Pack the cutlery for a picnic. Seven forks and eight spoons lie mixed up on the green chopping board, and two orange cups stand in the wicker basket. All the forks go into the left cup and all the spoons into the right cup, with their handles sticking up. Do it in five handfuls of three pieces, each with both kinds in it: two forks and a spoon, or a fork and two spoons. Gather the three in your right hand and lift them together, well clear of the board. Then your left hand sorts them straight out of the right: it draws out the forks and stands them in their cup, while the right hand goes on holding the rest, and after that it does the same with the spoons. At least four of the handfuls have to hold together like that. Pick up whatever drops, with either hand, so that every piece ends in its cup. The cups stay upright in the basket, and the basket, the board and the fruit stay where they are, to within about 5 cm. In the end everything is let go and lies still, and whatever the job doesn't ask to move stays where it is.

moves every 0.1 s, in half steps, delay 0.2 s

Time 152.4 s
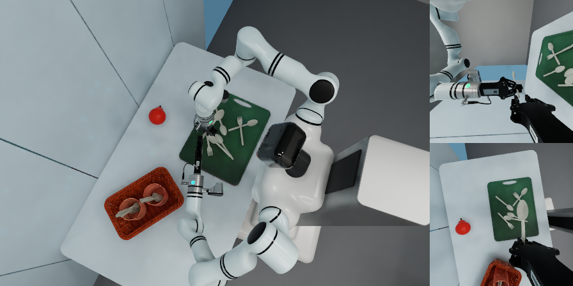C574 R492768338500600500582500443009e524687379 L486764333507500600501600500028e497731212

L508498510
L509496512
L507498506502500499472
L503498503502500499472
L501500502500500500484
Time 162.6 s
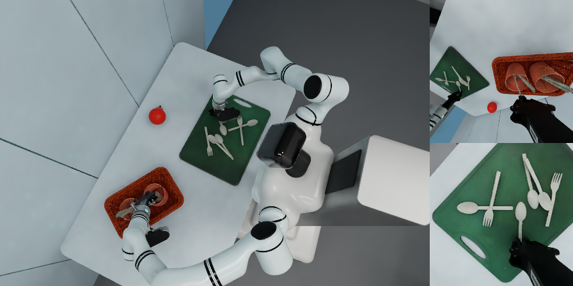C574 R503828382498600505405500469017e553724387 L433787281490584554412518455001e475686210

R503504501500502500493 L504510499500500500517
R503502501500502500493 L504506499500500500517
R503502501500500500495 L504504500501500497512
L504502500
L504502500
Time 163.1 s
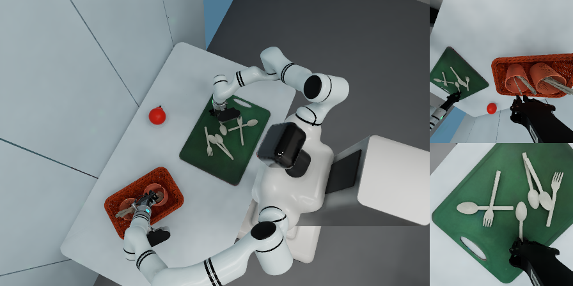C574 R503829382499600505405500469011e553724387 L433789281490584554412518455017e475687210

hold
hold
R500502500
R500504500
R500504500500500500489
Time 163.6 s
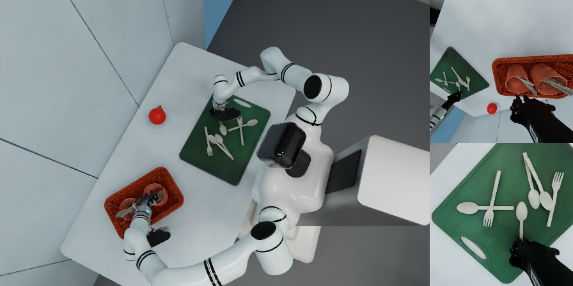C574 R503829382498600505405500469011e553724387 L433789281491584554413519455017e475688210

R500502500500500500489
R500500500500500500492
R500500500500500500492
R500500500500500500492
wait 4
R500490500
R500480500
R500468494500504500492
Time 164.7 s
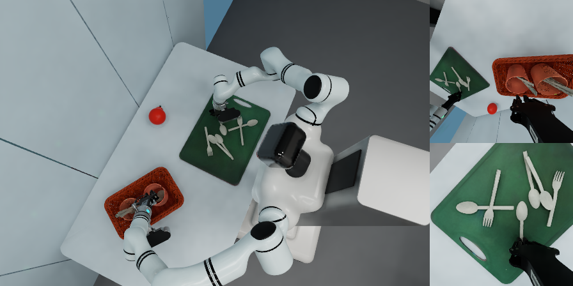C574 R503829382498600505405500469009e554724387 L433789281491584554413519455017e475688210

R501460487498508501492
R506470470498514501492
R512484459500522500492
R513494444498524501492 L501490497500500500512
R513500437498524501492 L500480494500500500512
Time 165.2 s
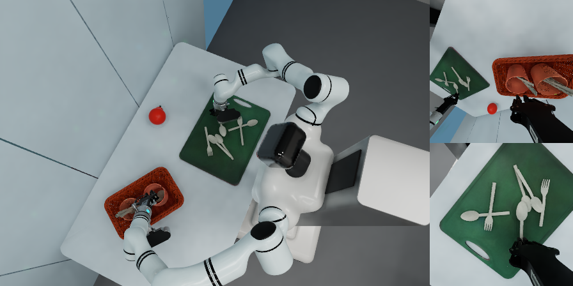C574 R505821376499600505402500481009e555724388 L433789281491584554413519455017e476687209

R515502437498524501492 L503462490500500500507
R514500435498526501492 L504448488
R517500436498526501492 L511446500
R516500434496524501492 L518452513
R516500434496526501492 L526464524501500502500
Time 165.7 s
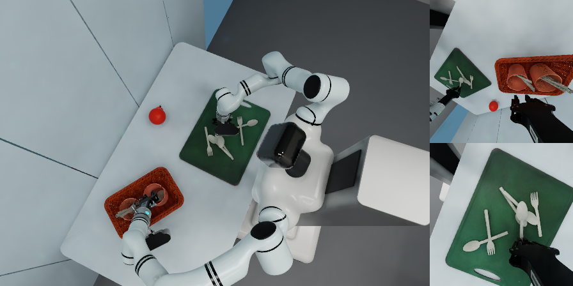C574 R508821362499600504400498508009e556729383 L435780280491584554413520455028e477681207

R514500435498526501492 L528472528502498499500
R515500437498526501492 L531480527509496490500
R514500439496526501492 L533482524513492484500
R511500451496526501492 L538492516517486477500
R509500460498526501492 L542492516522486474500e515536471
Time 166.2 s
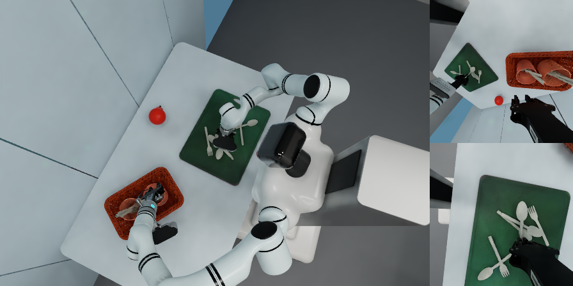C574 R511821347498600503406497534009e556735375 L443773286494581559416528453028e478677205

R507500467498528501492 L540496511522486473500
R505498473498528501492 L540498509519484471500
R504498477498526501492e495502493 L539494513522484473500
R502498478498524501492e493498498 L542494514522486473500
R500498487499516503492 L542496514521486471500
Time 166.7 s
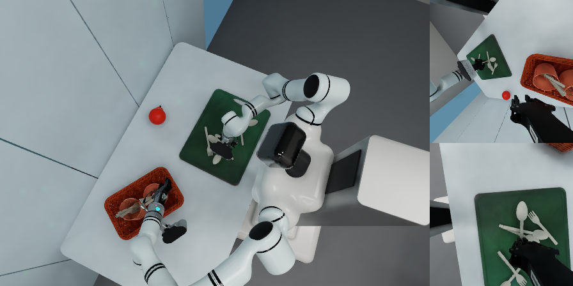C574 R514822340499600502419497558009e558739369 L453770291503567574433556452028e482684199

R501498491499510503492 L538494516522486473500
R502500493498552501492 L540494515522484473500
R500500496498596501492e510514475 L539494513522484473500
R504502494496600501492e511512477 L540492515522486474500
R503500497498584501492 L535494514519488476500
